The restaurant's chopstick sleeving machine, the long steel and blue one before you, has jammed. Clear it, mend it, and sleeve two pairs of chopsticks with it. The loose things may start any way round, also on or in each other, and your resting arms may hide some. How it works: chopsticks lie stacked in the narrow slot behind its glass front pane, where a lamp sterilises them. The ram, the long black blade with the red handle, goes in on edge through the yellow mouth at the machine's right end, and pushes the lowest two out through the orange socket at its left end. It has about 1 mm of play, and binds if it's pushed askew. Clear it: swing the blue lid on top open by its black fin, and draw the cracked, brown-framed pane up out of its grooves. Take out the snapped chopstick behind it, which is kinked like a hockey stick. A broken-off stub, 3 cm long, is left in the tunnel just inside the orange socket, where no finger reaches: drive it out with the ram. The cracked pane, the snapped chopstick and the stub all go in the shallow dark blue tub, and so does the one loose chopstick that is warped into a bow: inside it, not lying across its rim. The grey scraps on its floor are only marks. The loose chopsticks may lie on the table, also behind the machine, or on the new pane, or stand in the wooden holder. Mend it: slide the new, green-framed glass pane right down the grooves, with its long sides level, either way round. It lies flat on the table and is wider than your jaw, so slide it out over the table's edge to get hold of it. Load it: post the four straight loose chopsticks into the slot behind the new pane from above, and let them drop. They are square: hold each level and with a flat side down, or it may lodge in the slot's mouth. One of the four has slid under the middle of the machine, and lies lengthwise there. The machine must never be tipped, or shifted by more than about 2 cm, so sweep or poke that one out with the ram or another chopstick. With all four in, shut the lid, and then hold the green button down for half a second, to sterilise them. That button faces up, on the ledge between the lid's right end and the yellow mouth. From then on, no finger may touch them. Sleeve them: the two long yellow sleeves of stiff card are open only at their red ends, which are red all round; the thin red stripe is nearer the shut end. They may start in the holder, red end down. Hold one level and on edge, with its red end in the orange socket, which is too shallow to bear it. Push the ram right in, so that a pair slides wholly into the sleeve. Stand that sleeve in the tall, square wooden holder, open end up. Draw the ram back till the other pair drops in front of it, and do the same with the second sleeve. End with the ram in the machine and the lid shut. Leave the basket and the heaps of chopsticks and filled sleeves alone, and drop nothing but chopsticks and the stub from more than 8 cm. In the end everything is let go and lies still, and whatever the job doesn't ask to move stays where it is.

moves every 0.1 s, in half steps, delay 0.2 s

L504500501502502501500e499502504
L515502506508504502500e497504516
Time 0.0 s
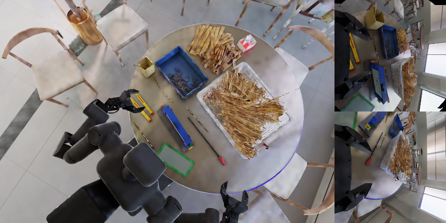C578 R604797206538556573589500454108e500790157 L464801334575559529538497408109e369763247

L534504512514510502500e495510532
L552506513520516504500e494514548
L568508510526522504500e492514562
L583506502532528503500e493512571
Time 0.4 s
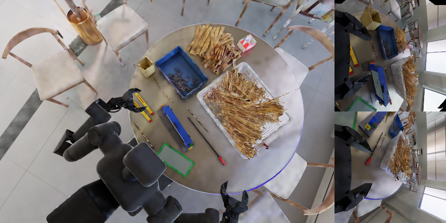C578 R604797206538556573589500454108e500790157 L469802337575558531533507406109e368764253

L591508488536532506500e495512580
L600506471540538506500e499510587
L604508452543544504500e500504590
L598514431544546505500e504498591
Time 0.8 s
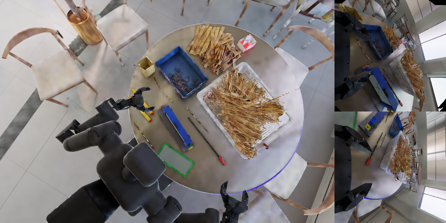C578 R604797206538556573589500454108e500790157 L487803336579553529511535407109e367766268

L589516412545550503500e507492590
L576522391543554502500e508488586
L556528383541554504500e511484583
L535534377537552503500e511480576
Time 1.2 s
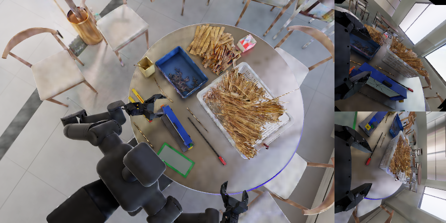C578 R604797206538556573589500454108e500790157 L505805320586547517479565427109e368765286

L516536382531550501500e511476568
L499540391527544502500e511478555
L489534411522536502500e508480544
L483528430514528502500e507484533
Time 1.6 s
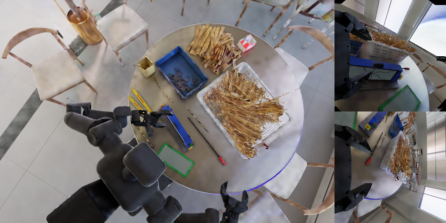C578 R604797206538556573589500454108e500790157 L510812297589546498458580457109e370761299

L489516461508518500500e504488520
L494510486502506501500e502496509
hold
hold
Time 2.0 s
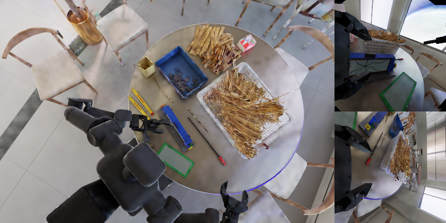C578 R604797206538556573589500454108e500790157 L508815287588547489452582468109e370758304

hold
hold
L505502506500500500460
L510506507500500500460
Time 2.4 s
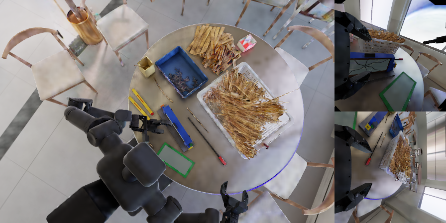C578 R604797206538556573589500454108e500790157 L508815287588547489452582468109e371758305

L512508508500502500460
L514508508500500500460
L516510511500500500469
L516510509500500500479
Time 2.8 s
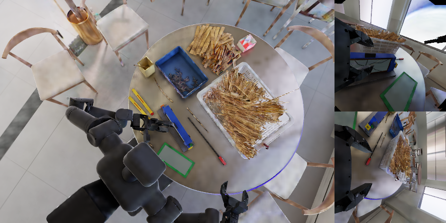C578 R604797206538556573589500454108e500790157 L510817289587547489452582468062e372760305

L519512512500500500490
L522512511
L521512513
L521512513
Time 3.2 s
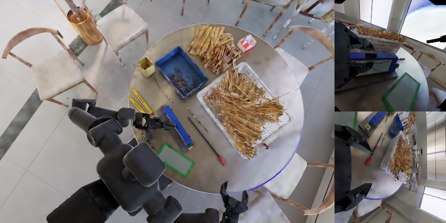C578 R604797206538556573589500454108e500790157 L513820291587548489452582468041e375764305

L518500510498500501500
L513488506496500505500
L510482503493500508500
L510482503490500512500
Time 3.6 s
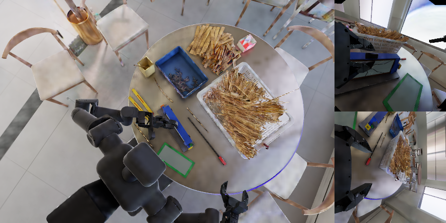C578 R604797206538556573589500454108e500790157 L516821293586550488449580467041e378767305

L511482505492500512500
L511482505493500510500
L513480506491498510500
L514478508491498510500
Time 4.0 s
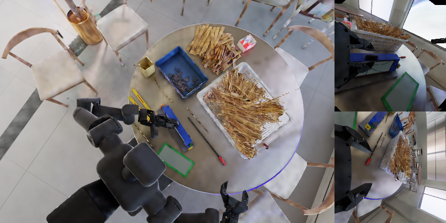C578 R604797206538556573589500454108e500790157 L517820293580558484441571462041e380768307

L516476509493500510500
L516478509493500510500
L516478509493498510500
L514482508493498510500
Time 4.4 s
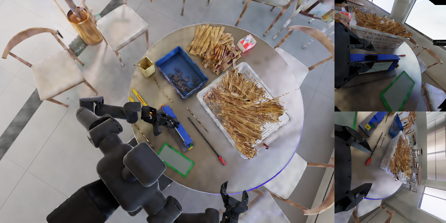C578 R604797206538556573589500454108e500790157 L518818294574565480434562457041e385771308

L515482506491500510500
L515484506491500510500
L514486508492500512500
L514488508492500512500
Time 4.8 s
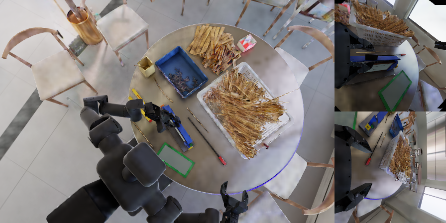C578 R604797206538556573589500454108e500790157 L520815295567570476429552453041e391774310

L518486510493500510500
L516490509490498512500
L516490509490498512500
L516490509492500512500
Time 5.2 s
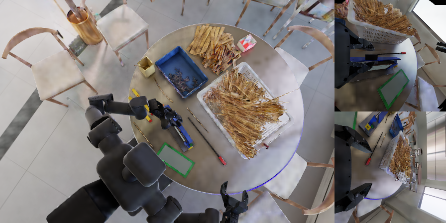C578 R604797206538556573589500454108e500790157 L521814297560575471424541450041e398776313

L516492509492500512500
L516492509490500512500
L517494507490500512500
L518494510492500512500
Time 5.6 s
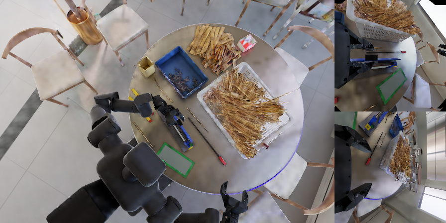C578 R604797206538556573589500454108e500790157 L523813298552578465420529448041e407778315

L517496507492500512500
L517496507490500512500
L517498507490500512500
L516500509492498512500
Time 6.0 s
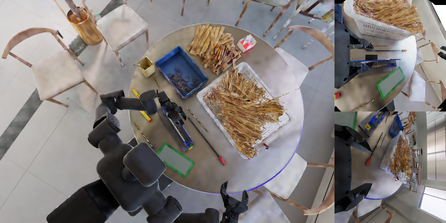C578 R604797206538556573589500454108e500790157 L526813300543581460418518446041e415778318

L516500509492498514500
L515500506490500514500
L517500507490500512500
L515502506492500512500
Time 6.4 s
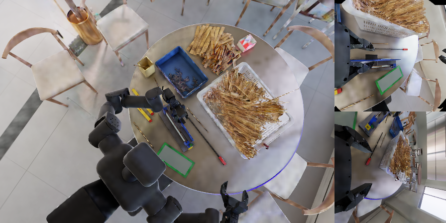C578 R604797206538556573589500454108e500790157 L528814301535582455417505445041e423777320

L515504506492500514500
L515506506489500516500e541476523
L515506506490500514500e534474525
L511504512495500511500
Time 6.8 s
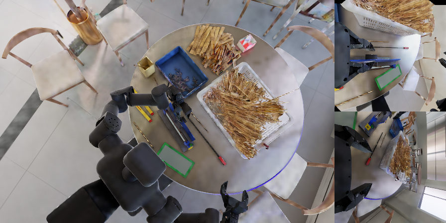C578 R604797206538556573589500454108e500790157 L531815302526581448417492445041e431775322

L505490506498500506500
L502474499
L485470487509502498483e487478523
L467476478516502496483e471474527
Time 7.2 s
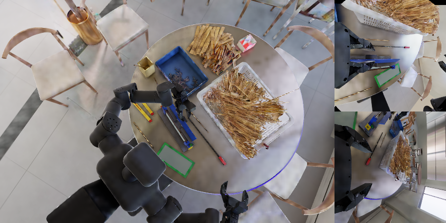C578 R604797206538556573589500454108e500790157 L532813303522581446418486445041e434771326

L457484470520504497488
L456490466521504498500
L453500463517502499500
L453508463513502500500
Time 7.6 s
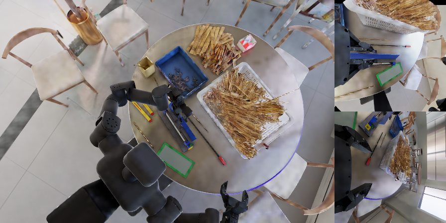C578 R604797206538556573589500454108e500790157 L525809299524588458417496444025e429768329

L468510476508502500500
L480520482
L486528490
L485528487
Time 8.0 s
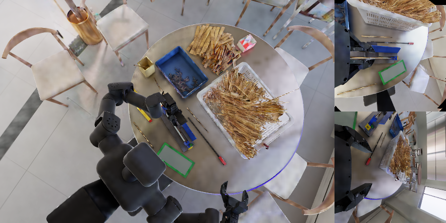C578 R604797206538556573589500454108e500790157 L518811295524590464417500444025e425768329

L486522490
L490518491
L493516494
L497512497
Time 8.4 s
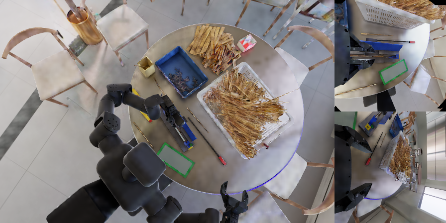C578 R604797206538556573589500454108e500790157 L516816293524590464417500444025e422769328

L498512499
L498514499
L498514499
L499512498
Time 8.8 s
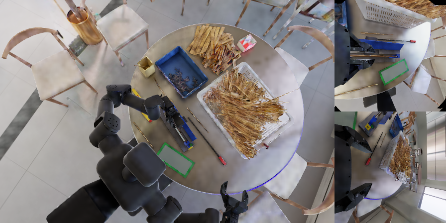C578 R604797206538556573589500454108e500790157 L516818293524590464417500445025e421770327

L499508498
L499504498
L499502498
L499502498
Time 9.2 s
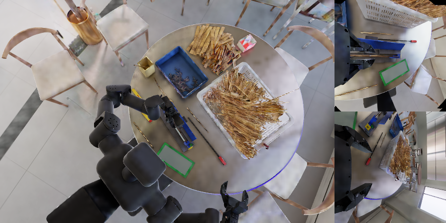C578 R604797206538556573589500454108e500790157 L516819293524590464417500444025e421770327

L499502496
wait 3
L500510500
L500520500
L498522499
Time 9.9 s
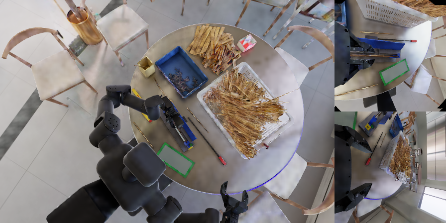C578 R604797206538556573589500454108e500790157 L516820293524590464417500445025e421771327

L498518499
L500516500
L500512500
L499510498
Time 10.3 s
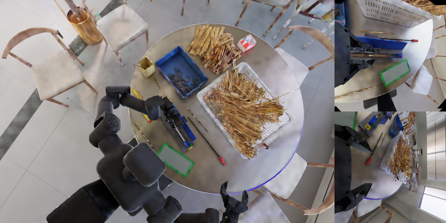C578 R604797206538556573589500454108e500790157 L516824293524590464417500445025e420772326

L499510498
L501512498
L501512498
L499508498
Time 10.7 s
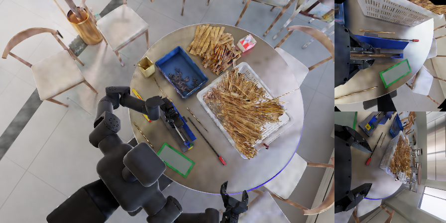C578 R604797206538556573589500454108e500790157 L516826293524590464417500445025e419772325

L498502499500500500475
L500500500500500500475
L500500500500500500485
hold
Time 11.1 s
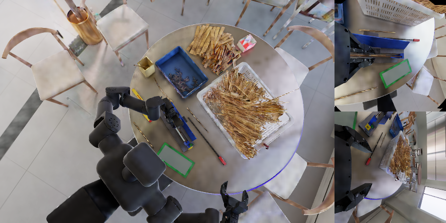C578 R604797206538556573589500454108e500790157 L516827293524590463417499445003e419773325

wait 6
L502492501
L502486499
L502478499
L502474499
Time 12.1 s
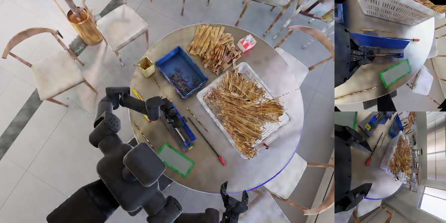C578 R604797206538556573589500454108e500790157 L516827293524590464417499444003e419772325

L502474501
L502474501
L502474501
L502472501
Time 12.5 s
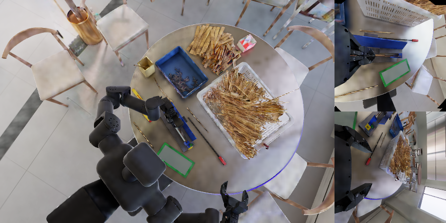C578 R604797206538556573589500454108e500790157 L516823292524590464417499444003e420771326

L502472501
L502472501
L502474501
L502474501
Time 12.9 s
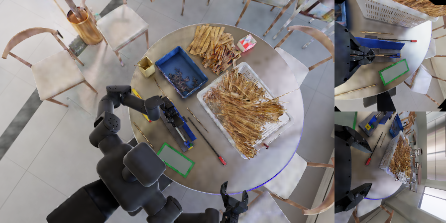C578 R604797206538556573589500454108e500790157 L516818292524590464417499444003e422770327

L502472501
L502472501
L502470501
L501466502
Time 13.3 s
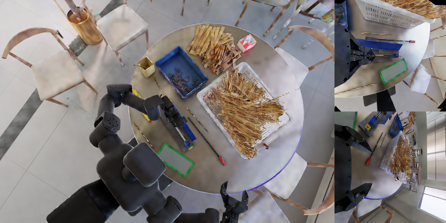C578 R604797206538556573589500454108e500790157 L516814292524590463417499444003e423769328

L501460502
L501456502
L501454502
L499454502
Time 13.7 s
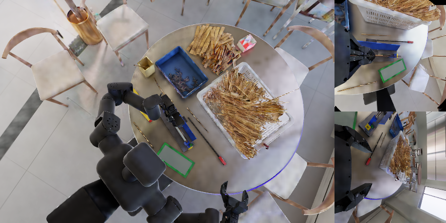C578 R604797206538556573589500454108e500790157 L516807292524590463417499444003e425766331

L499454502e515466525
L501456502e515462525
L501454502
L499454502
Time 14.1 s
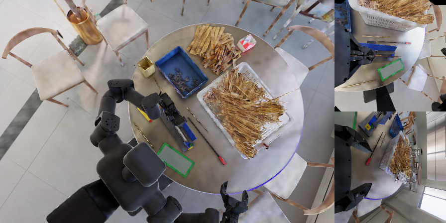C578 R604797206538556573589500454108e500790157 L516799292524590463417499444003e428762334

L499458502
L500464500
L499478498e507476512
L499490498e503484509
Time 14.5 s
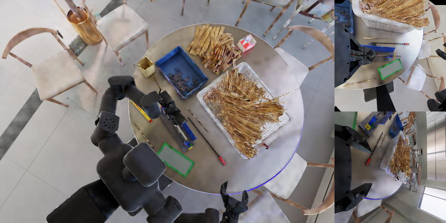C578 R604797206538556573589500454108e500790157 L516791293524590464417500444003e431757336

L498496501
hold
L496498499
L496498499
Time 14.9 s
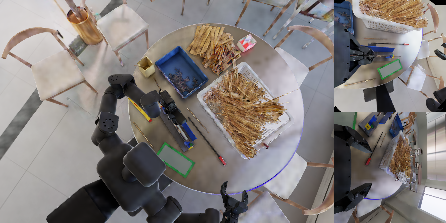C578 R604797206538556573589500454108e500790157 L516790293524590464417500444003e431755338

hold
hold
hold
L492496521499498502498e488492505
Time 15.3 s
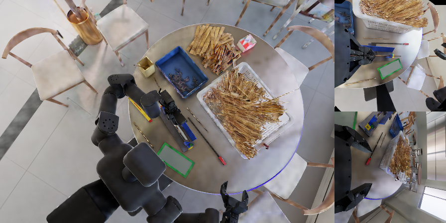C578 R604797206538556573589500454108e500790157 L516790293524590464417500444003e429754338

L469482570502488507498e455468518
L441464628507476511498e417438525
L421440660512468510498e393414524
L412424655512466508498e388406513
L417424624509472505498e402416500
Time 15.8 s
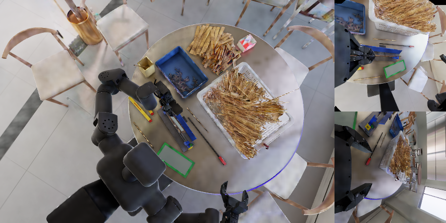C578 R604797206538556573589500454108e500790157 L504784314522593470425496434003e417745341

L444444575506484502498e437446494
L478474533504492501498e476478497
L496498505
hold
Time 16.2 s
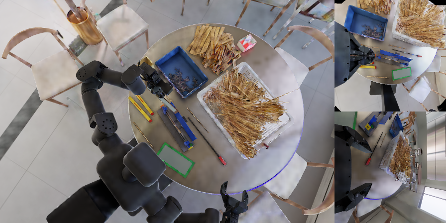C578 R604797206538556573589500454108e500790157 L492772331523595477435497424003e403733342

hold
hold
L505502506e500502500
L513508519503500497498e500504500
L528518538509500492498e502508499
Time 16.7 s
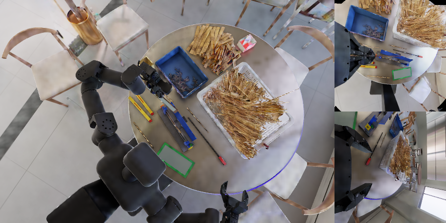C578 R604797206538556573589500454108e500790157 L492773331523595477435497424003e403733342

L538532553511500491498e504512499
L547542568514498489498e508516500
L553552581516498488498e509518498
L559560590517498484498e511520499
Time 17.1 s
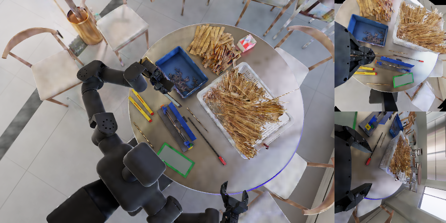C578 R604797206538556573589500454108e500790157 L501777342530594486436510424003e404734342

L560568599520498483498e509524497
L557576603522498483498e511526497
L553584601522500482498e512528495
L546588597522500482498e510528495
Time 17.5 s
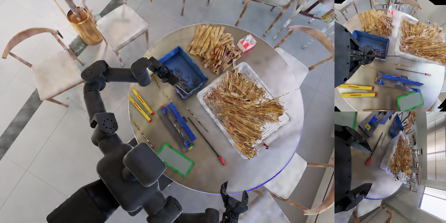C578 R604797206538556573589500454108e500790157 L514789363543590502439531427003e406739341

L537592592522500482498e510528495
L530592580522502482498e511528493
L521590571520502481498e509530492
L512588558518504480498e509530490
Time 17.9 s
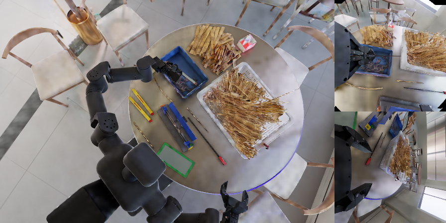C578 R604797206538556573589500454108e500790157 L525805383557580517445553436003e408744340

L503584545518504480498e507528490
L494580534516504482498e507526492
L487572521513506485498e507524492
L484564512510506486498e505522491
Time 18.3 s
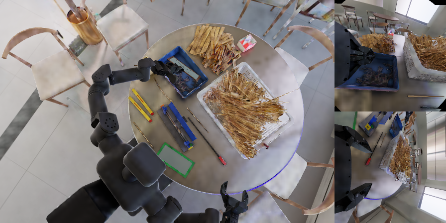C578 R604797206538556573589500454108e500790157 L527820393570566525453570446003e410750339

L482554505508506486498e505520491
L482544499506504487498e502518492
L480536498505502491498e502514492
L485526495502504492498e502510494
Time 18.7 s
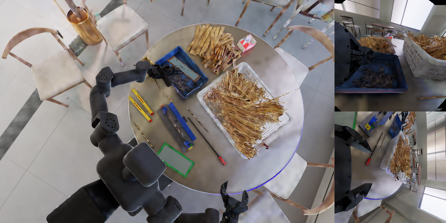C578 R604797206538556573589500454108e500790157 L525830395578556527459579454003e411753337

L491518495e503508497
L494508498e501504498
L499502498
hold
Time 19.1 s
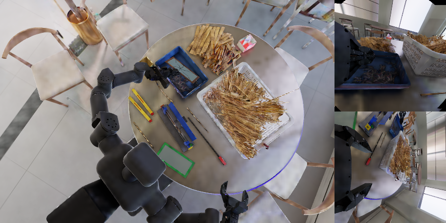C578 R604797206538556573589500454108e500790157 L523833395580554526461580455003e412755336

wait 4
L500510500
L500518500
L500532500
L500542500
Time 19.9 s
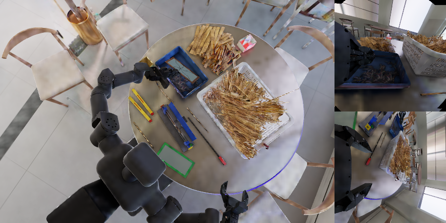C578 R604797206538556573589500454108e500790157 L523834395581553526462581455003e413756336

L498538499
L498528499
L498514501500500500540
L500506500500500500540
